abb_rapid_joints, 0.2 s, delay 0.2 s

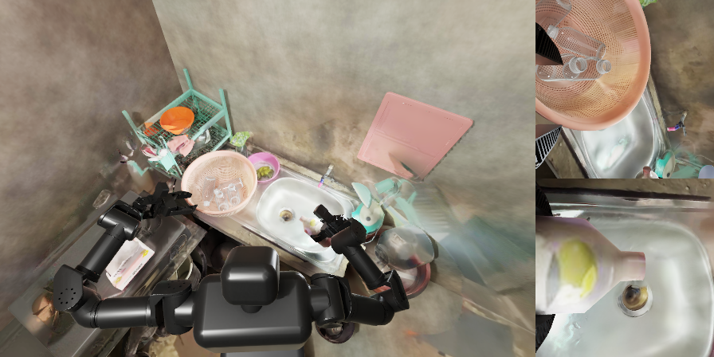R joints 4 -54 -1 -135 -2 72 65, 375 -292 782, 26 39 -88, 80 -60 -2, 87. L joints -43 93 -40 -116 68 26 -41, 456 275 971, 41 -71 -57, -87 -49 0, 59. Camera -119 -47 2046, 54 -1 -84, -3 -100 -1
T_ROB_R: MoveAbsJ [3.6,-53.7,-0.8,-134.8,-1.8,72.2,64.7], vmax, fine, tool0;
T_ROB_R: g_MoveTo 86.9;
T_ROB_L: MoveAbsJ [-43.0,92.9,-39.5,-115.8,68.4,25.5,-41.0], vmax, fine, tool0;
T_ROB_L: g_MoveTo 59.3;

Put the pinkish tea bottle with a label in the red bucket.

T_ROB_R: MoveAbsJ [36.1,-48.6,-35.3,-141.9,-0.9,55.4,76.4], vmax, fine, tool0;
T_ROB_R: g_MoveTo 82.8;
T_ROB_L: g_MoveTo 59.4;
